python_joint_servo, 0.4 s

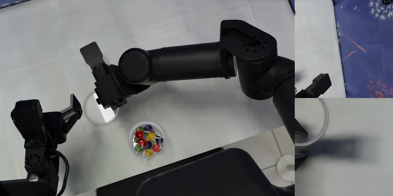R joints -60 -6 95 -72 -140 26 -70, 345 74 15, 0 0 -100, 17 -98 0, 28. L joints 22 13 9 -161 24 79 4, 358 213 234, 81 -15 -57, -19 -98 0, 107. Camera 145 46 1106, 16 -5 -99, -31 -95 0
right.servo_j([-1.054, -0.110, 1.666, -1.251, -2.446, 0.455, -1.217])
right.gripper.move(0.028)
left.servo_j([0.377, 0.220, 0.166, -2.812, 0.423, 1.374, 0.076])
left.gripper.move(0.107)

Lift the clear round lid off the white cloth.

right.servo_j([-1.056, -0.109, 1.666, -1.253, -2.444, 0.460, -1.214])
right.gripper.move(0.000)
left.servo_j([0.446, 0.338, 0.205, -2.711, 0.461, 1.134, -0.137])
